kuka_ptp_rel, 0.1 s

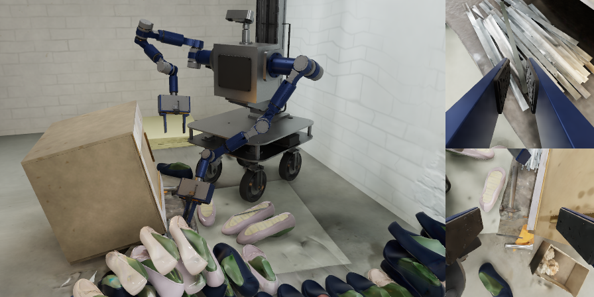R joints 14 69 -28 -108 75 45 30, 361 -149 383, 30 33 -90, 89 -44 14, 86. L joints -113 -113 144 -25 42 52 -98, 569 144 90, 62 18 -77, 26 -96 -2, 18. Camera 1574 1257 960, -70 -63 -34, -67 74 0

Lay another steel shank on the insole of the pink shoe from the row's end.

R: GRIP(86.0)
L: PTP_REL {A1 -0.15, A2 -0.15, A3 0.02, A4 0.62, A5 0.15, A6 -0.30, A7 -0.38}
L: GRIP(17.2)
